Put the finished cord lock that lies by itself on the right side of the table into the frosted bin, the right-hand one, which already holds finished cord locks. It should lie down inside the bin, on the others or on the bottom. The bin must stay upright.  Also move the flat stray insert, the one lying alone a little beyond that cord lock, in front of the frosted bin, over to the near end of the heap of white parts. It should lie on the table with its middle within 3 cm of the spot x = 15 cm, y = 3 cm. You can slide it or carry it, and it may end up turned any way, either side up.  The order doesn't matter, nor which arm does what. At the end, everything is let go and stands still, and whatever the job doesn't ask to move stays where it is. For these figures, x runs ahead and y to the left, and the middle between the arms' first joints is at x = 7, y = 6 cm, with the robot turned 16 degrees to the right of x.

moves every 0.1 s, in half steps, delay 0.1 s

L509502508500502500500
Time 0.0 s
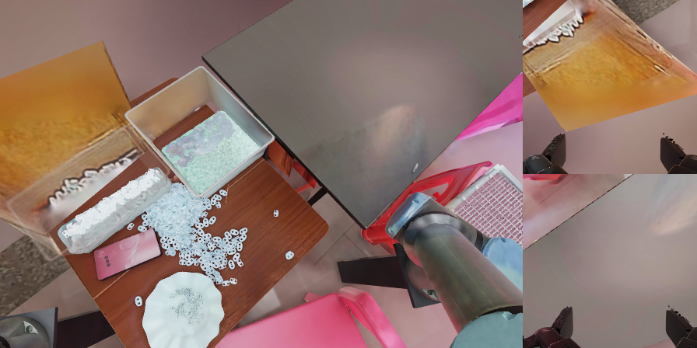C570 R628584347493588546401500486088 L348582298490587548402500481087

L535510533497512499500
L577522567494524501500
L627538598491536500500
L677552613490546503500
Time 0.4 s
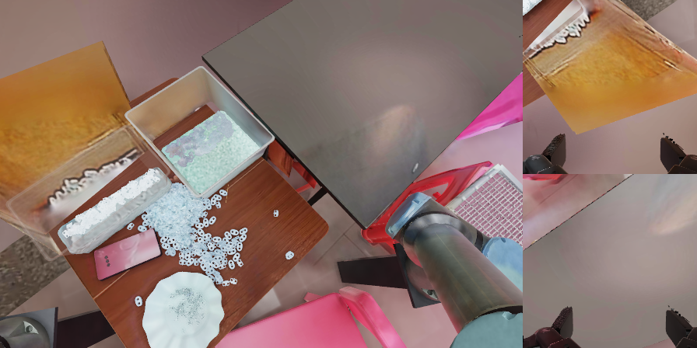C570 R628584347493588546401500486088 L357585305495588547400499490087

L726570615488556502500
L772586603487566505500
L688560559492544502500
L710572537490546503500
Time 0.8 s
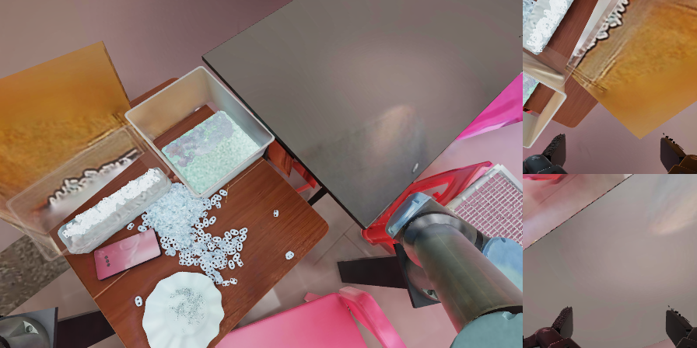C570 R628584347493588546401500486088 L398598325508591540403498525087

L759594514489554504500
L731586509490548506500
L732592474492548507500
L761612437491556508500
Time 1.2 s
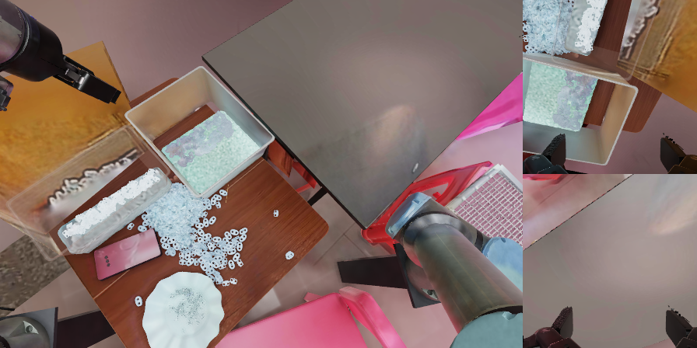C570 R628584347493588546401500486088 L437612327516594530415498552087

L732602439491550505500
L714606411492548507500
L721620374492552507500
L695608385493546508500
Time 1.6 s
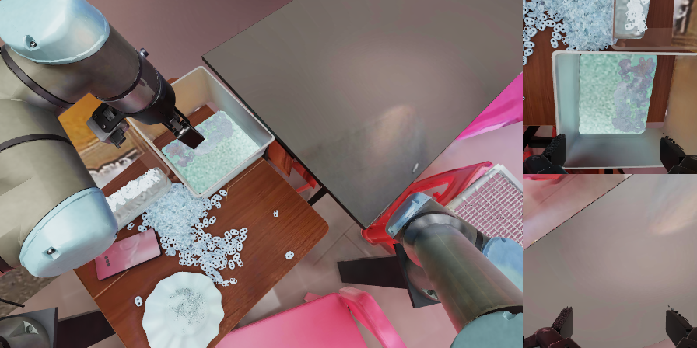C570 R628584347493588546401500486088 L479631314520596520435498576087

L663602373494542506500
L655610352495542507500
L636598367494538506500
L601584378497532506500
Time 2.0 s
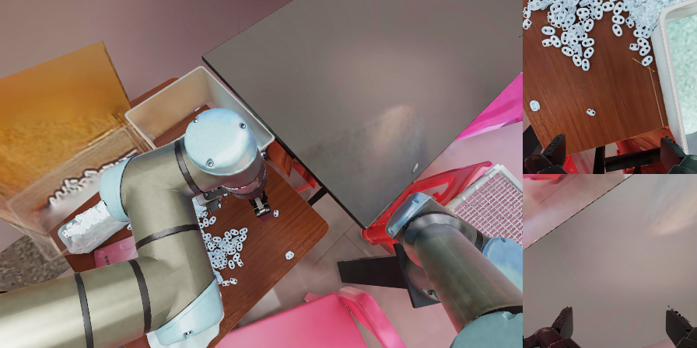C570 R628584347493588546401500486088 L512653288520598510461499592087

L587578382496530505500
L595592359497534506500
L554556412498520504500
L521524460499510503500
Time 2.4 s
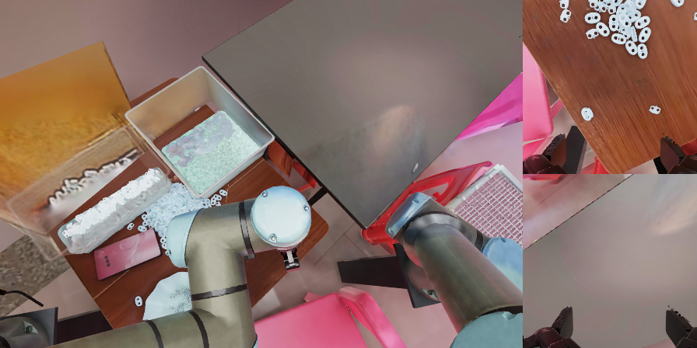C570 R628584347493588546401500486088 L528667267517598504478500598087

L506504490
hold
hold
hold
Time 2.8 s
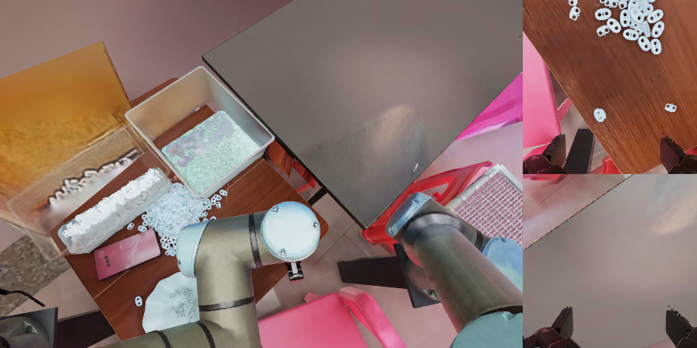C570 R628584347493588546401500486088 L529669264517599503481500598087

L504514500499494503500
L515550494496480509500
L524594489491462517500
L527622482490452522500
L522620483492452523500
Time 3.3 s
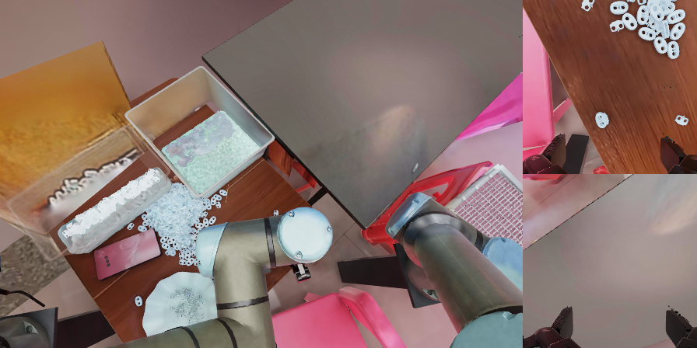C570 R628584347493588546401500486088 L532679263510600502466501594087

L513588486496466518500
L506542494498484508500
L502510499
L502500499
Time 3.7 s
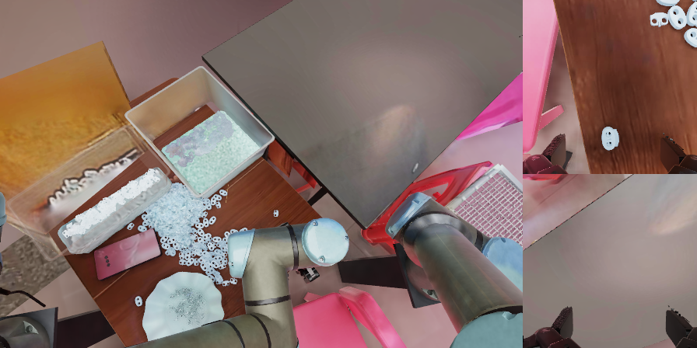C570 R628584347493588546401500486088 L534693261500600500449500586087

hold
hold
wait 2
L500504500500498500460
L499508498501496502460
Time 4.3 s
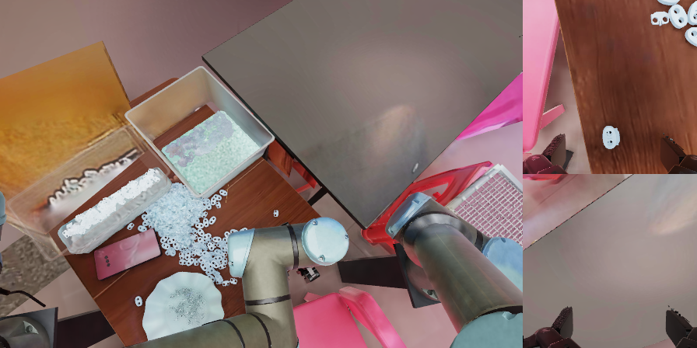C570 R628584347493588546401500486088 L535693261500600500449500586087

L499510498501494502460
L499508498500494500460
L500506500500494500474
L500506500500496500481
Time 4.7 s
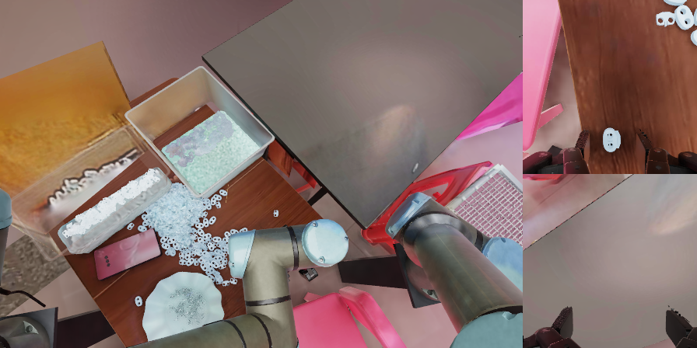C570 R628584347493588546401500486088 L535695260500600500446500584040

L500506500500496500494
L500504500
L500506500500496500500
L500506500
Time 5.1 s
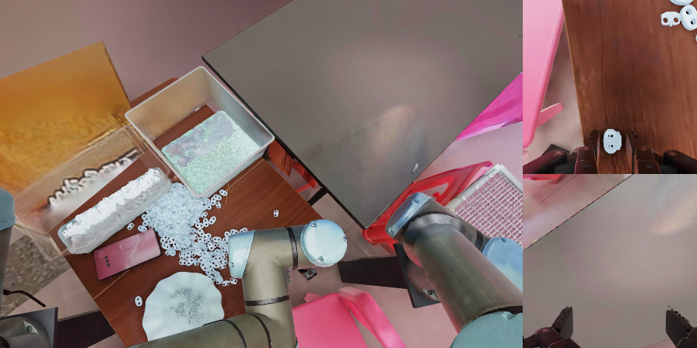C570 R628584347493588546401500486088 L535696260500600500445500583028

L500506500500496500500
L502504499
L500506500500496500500
L500506500
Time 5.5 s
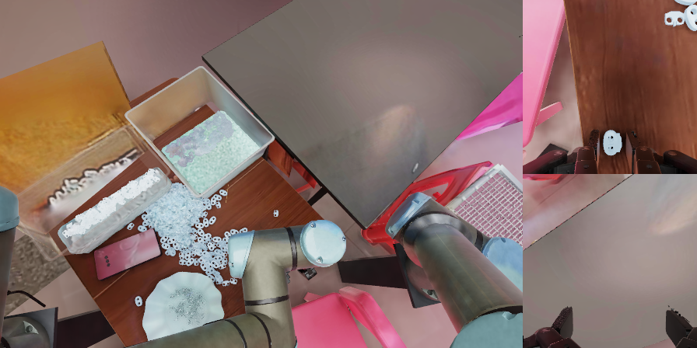C570 R628584347493588546401500486088 L535697260500600500443500582028

L500506500
L502504499
hold
hold
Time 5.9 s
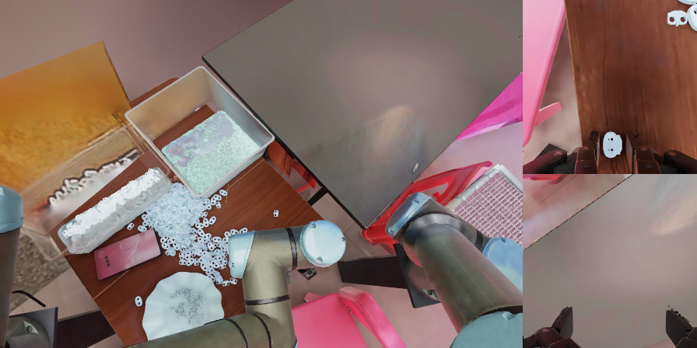C570 R628584347493588546401500486088 L535698260500600500442500582028

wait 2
L500500500
L500498500
L500498500500502500472
L500498500500504500472
L500498500500504500473
L500500500500502500486
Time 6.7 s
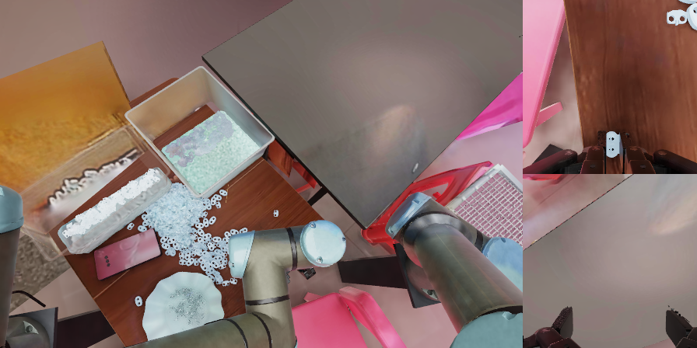C570 R628584347493588546401500486088 L535697260500600500443500582014

L496488505500500500486
L493478508500500500486
L481456527500504500490
L472444539500508500490
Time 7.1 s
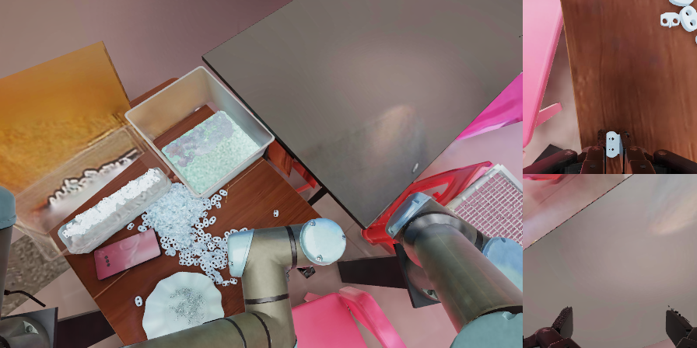C570 R628584347493588546401500486088 L534695261500600500444500583014

L455428562500512500490
L446422575500512500490
L437418587500512500490
L437418587502510499490
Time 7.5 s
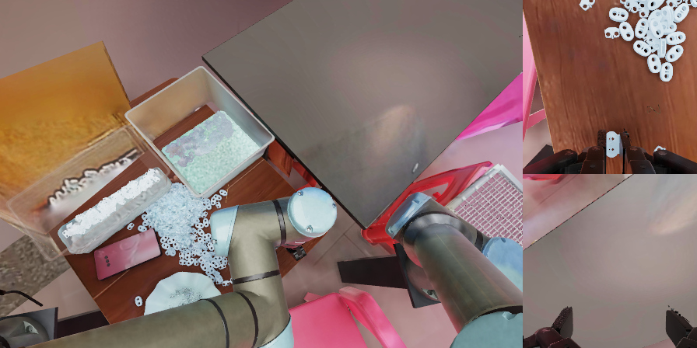C570 R628584347493588546401500486088 L526683272500600500450500586014

L436422589502510499490
L436422589500512500490
L437424591500512500490
L438422588500512500490
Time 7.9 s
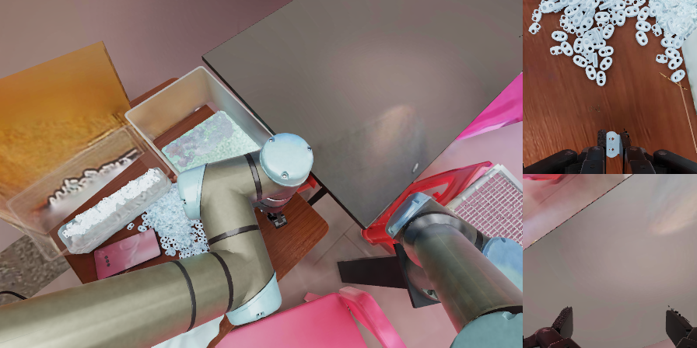C570 R628584347493588546401500486088 L514669289499600500456500590014

L436424589502510499490
L435424592500512500490
L435426592499512498490
L435426592499512498490
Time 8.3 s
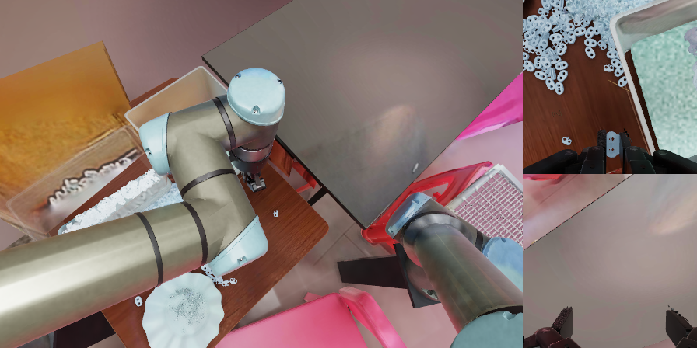C570 R628584347493588546401500486088 L502656305499600500463500593014

L459452558502506499490
L484476525
hold
hold
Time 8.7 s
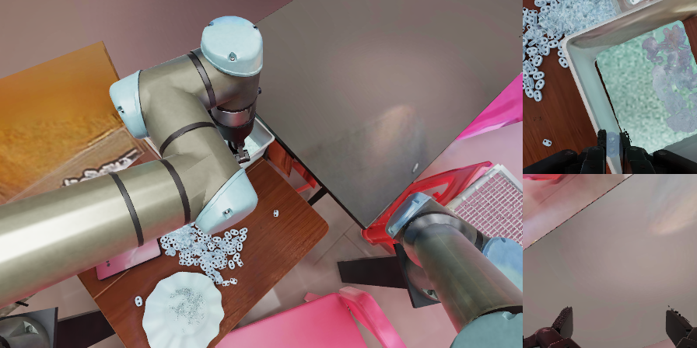C570 R628584347493588546401500486088 L496649314500600500466500594014

hold
L494520510500504500490
L479574532500510500490
L456640557498516501490
L435680567498520501490
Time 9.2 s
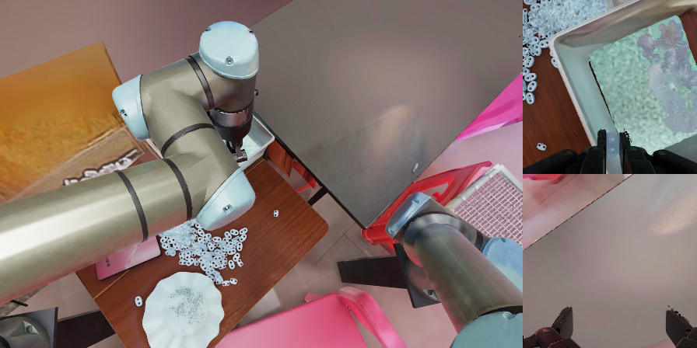C570 R628584347493588546401500486088 L494656318500600501470499595014

L428674559498520501490
L441626538500516500490
L469560515500506500490
L490518503
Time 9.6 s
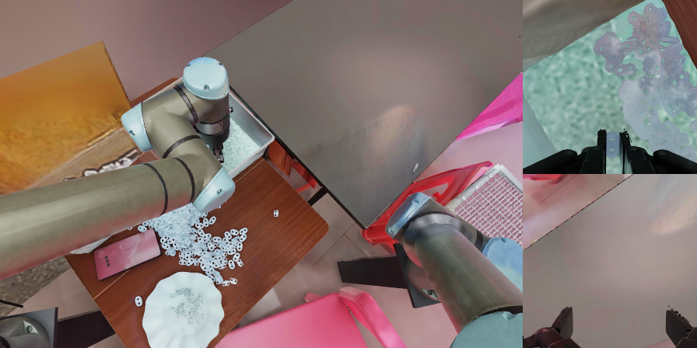C570 R628584347493588546401500486088 L483683327500600500480500598014

hold
hold
hold
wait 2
L500500500500500500514
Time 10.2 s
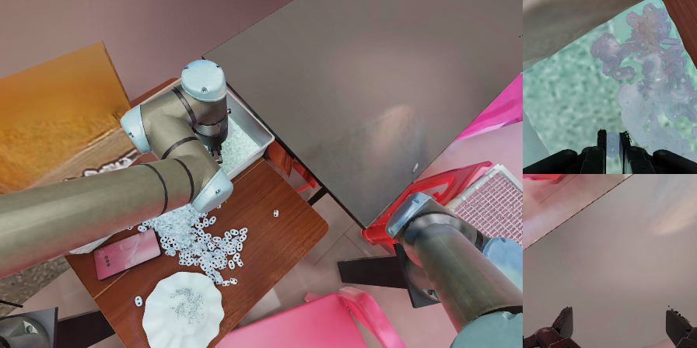C570 R628584347493588546401500486088 L482684327500600500480500598014

L500498500500500500514
L500496500500500500514
L500494500500502500506
L501482497
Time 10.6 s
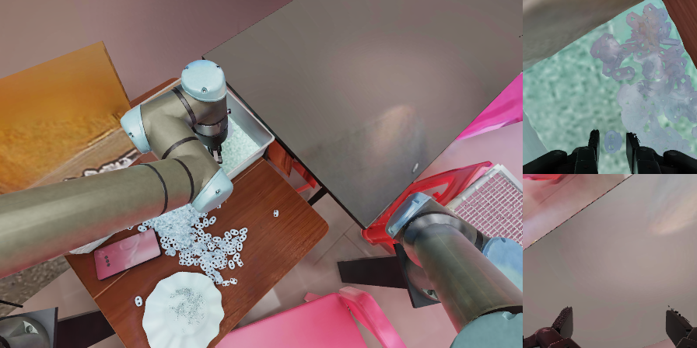C570 R628584347493588546401500486088 L482684327500600500480500598028

L503470498
L513448486500504500500
L523432475500508500500
L538418458500512500500
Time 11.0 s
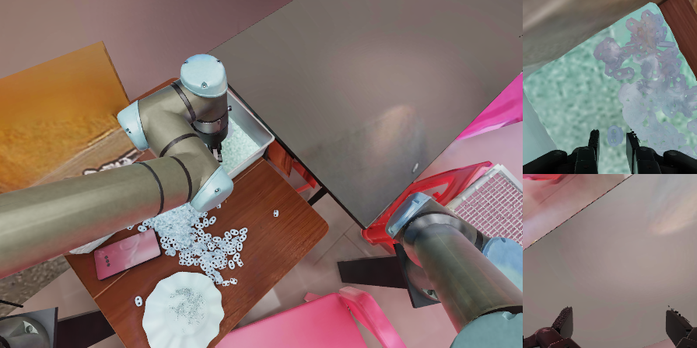C570 R628584347493588546401500486088 L483678326500600500482500598028

L547418448500512500500
L555420439500512500500
L556424436501512497500
L558428432501514497500
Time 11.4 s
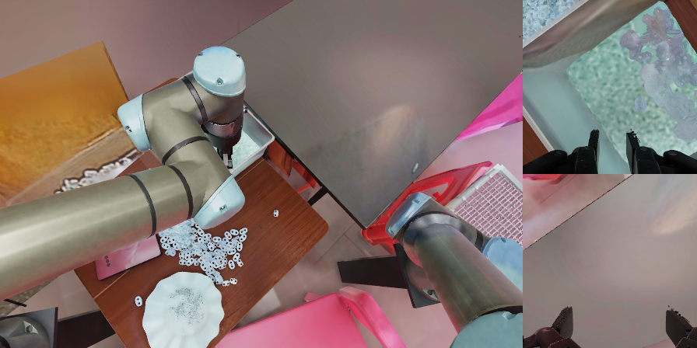C570 R628584347493588546401500486088 L491664316499600500489500599028

L559432430500514500500
L561434429500512500500
L562436430500512500500
L539458455502508499500
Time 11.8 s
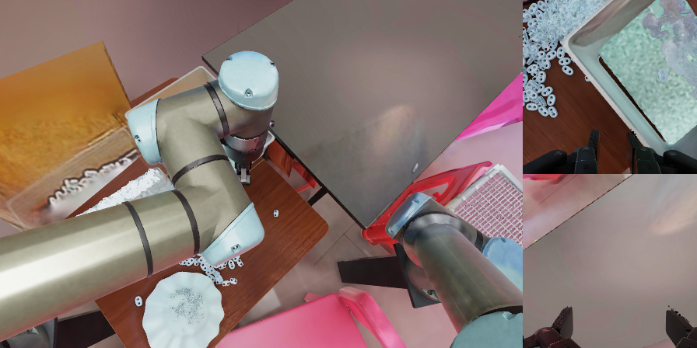C570 R628584347493588546401500486088 L502652304500600500498500600028

L519480480
hold
hold
hold
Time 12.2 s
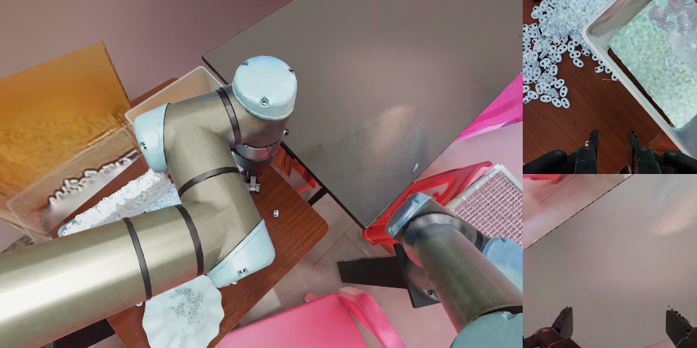C570 R628584347493588546401500486088 L506649300500600500500500600028

L516524496
L553590484499508498500
L592676464498514501500
L605730445498520501500
L587728439499518503500
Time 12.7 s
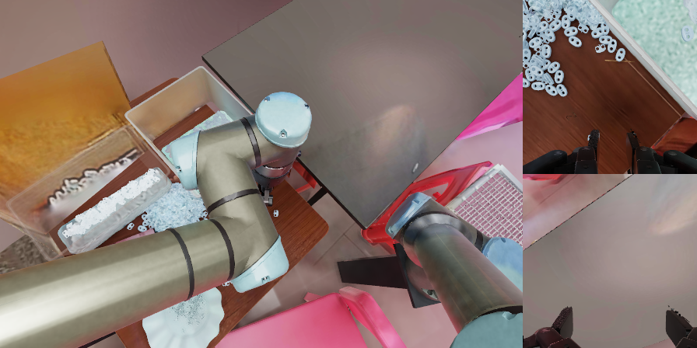C570 R628584347493588546401500486088 L517668296500600500506500600028

L553666451500514500500
L523582475500506500500
L503522494
hold
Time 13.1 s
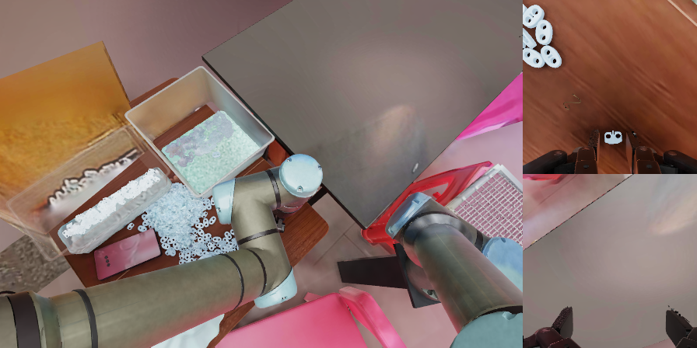C570 R628584347493588546401500486088 L526694289500600500513500599028

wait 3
L498508501
L499522503
L499526503500498500500
L498518501
L500506500
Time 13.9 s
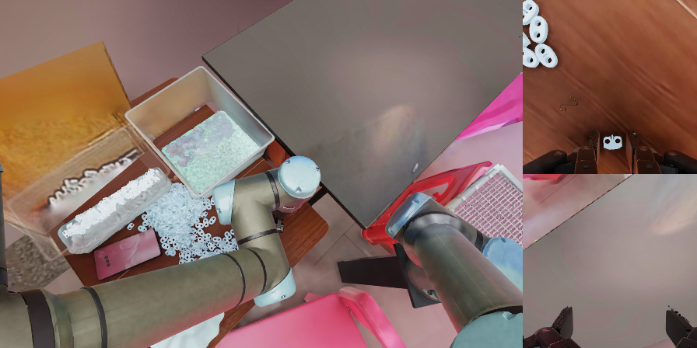C570 R628584347493588546401500486088 L526697289500600500512500599028

hold
hold
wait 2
L500500500500498500489
L500500500500496500489
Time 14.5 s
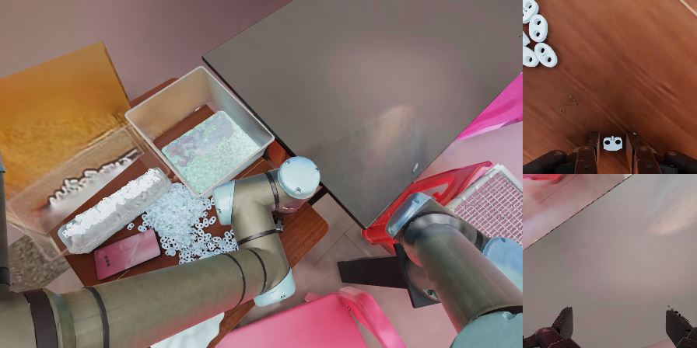C570 R628584347493588546401500486088 L526698289500600500512500599028

L500500500500494500486
L497496499501492502500
L500496500500492500483
L499496498500494500485
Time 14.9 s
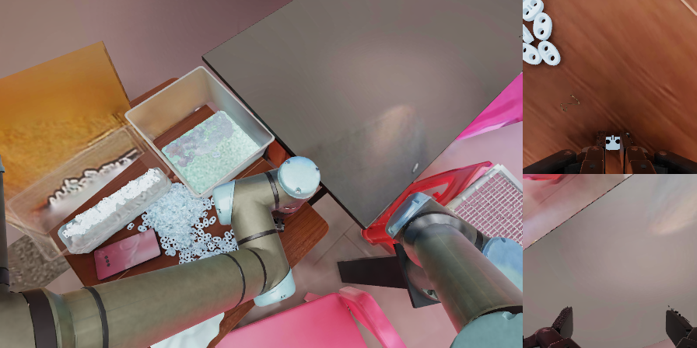C570 R628584347493588546401500486088 L526697289500600500508500600015

L502496499500496500485
L500496500500498500485
L499484498
L498474497
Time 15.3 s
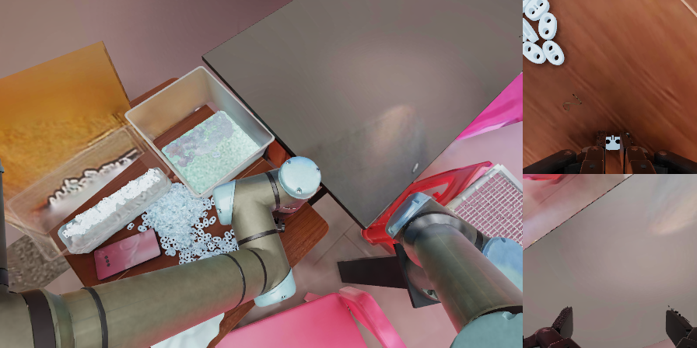C570 R628584347493588546401500486088 L526697289500600500506500600015

L489450481500484500490
L483436466500466500490
L474428446500454500490
L469434437500454500490
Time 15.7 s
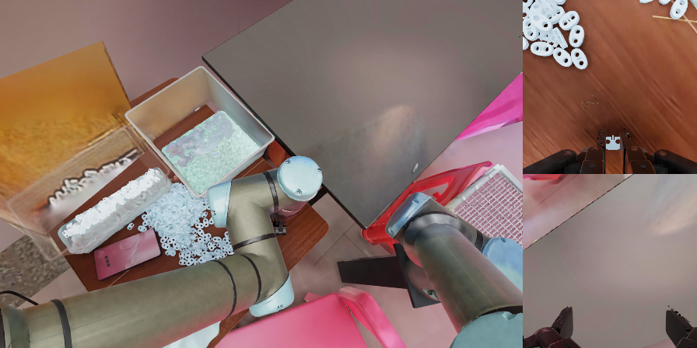C570 R628584347493588546401500486088 L523689285499600500493500600015

L476458454500472500490
L489482481500488500490
hold
hold
